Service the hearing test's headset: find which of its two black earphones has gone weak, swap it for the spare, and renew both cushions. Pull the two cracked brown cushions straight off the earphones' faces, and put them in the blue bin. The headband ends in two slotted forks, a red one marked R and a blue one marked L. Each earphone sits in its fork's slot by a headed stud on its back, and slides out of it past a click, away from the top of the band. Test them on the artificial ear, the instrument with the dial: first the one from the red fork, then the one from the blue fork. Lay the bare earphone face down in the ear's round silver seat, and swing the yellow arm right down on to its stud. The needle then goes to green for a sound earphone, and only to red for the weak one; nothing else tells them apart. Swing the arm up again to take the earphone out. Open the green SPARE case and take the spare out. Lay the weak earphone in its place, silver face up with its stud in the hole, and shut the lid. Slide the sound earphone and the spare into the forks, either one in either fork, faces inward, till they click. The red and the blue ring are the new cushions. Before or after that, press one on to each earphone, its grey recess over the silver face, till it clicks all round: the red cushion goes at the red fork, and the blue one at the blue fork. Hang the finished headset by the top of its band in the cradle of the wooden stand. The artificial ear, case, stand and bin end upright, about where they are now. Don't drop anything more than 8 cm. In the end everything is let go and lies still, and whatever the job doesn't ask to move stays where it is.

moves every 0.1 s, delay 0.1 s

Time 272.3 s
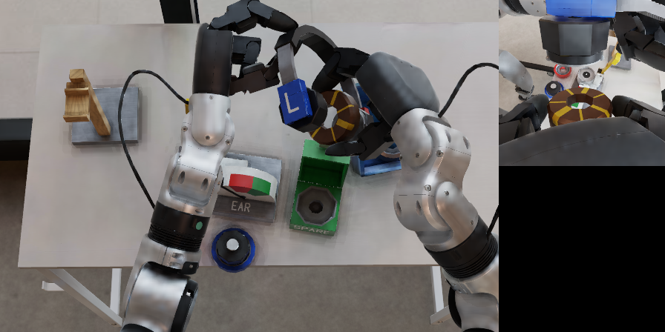C570 R524684333426567493482491598062e565681282 L514673353596492527472462588009e477692285

hold
hold
hold
hold
hold
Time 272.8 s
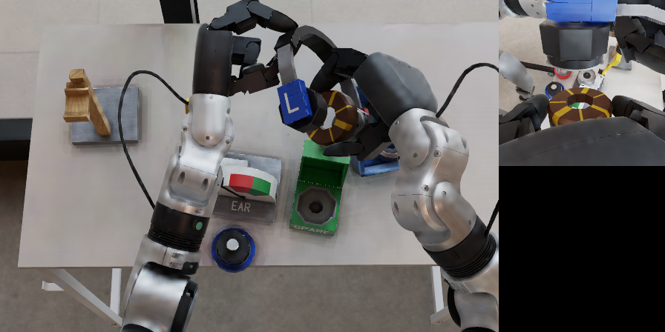C570 R523684333426567493482492598062e565681282 L514673353596492528472463588009e477692284

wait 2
R507493500
R514487501
R511488499501500495490 L493509490501500502494
R504492497502500491490 L487519481502500505494
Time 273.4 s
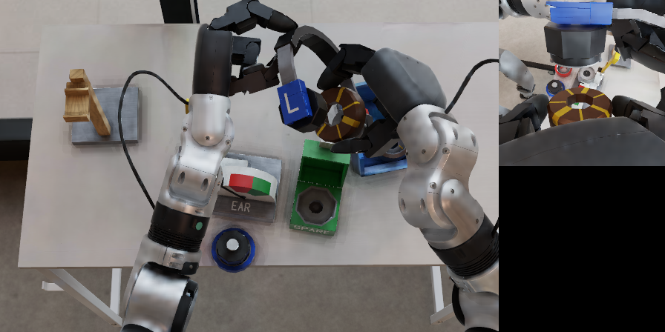C570 R526681334428569493483491598062e565679282 L513675353596492528471463588009e476695283

R501505498502500487490 L483522474504501507494
R505515501502501486490 L483517473506502507494
R506520503502501486490 L484517473506502507494
R506515503503501490490 L489512480504501506494
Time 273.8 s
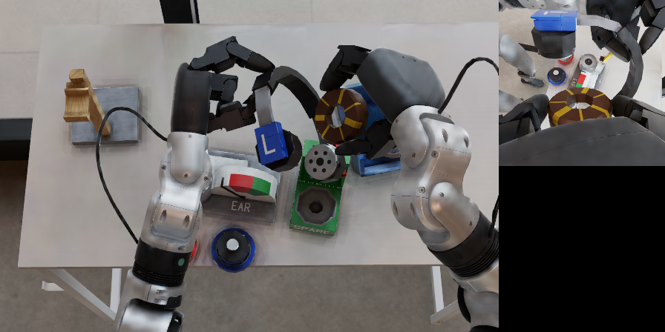C570 R527684333439579495481491598062e566677282 L506684344596499527475459588009e471705276

R511521506503500490490 L487511480504501505494
R517527509503500488490 L483514478503501505494
R520531511503500486490 L478519474503501505494
R515521508502501490490 L486510481504501504494
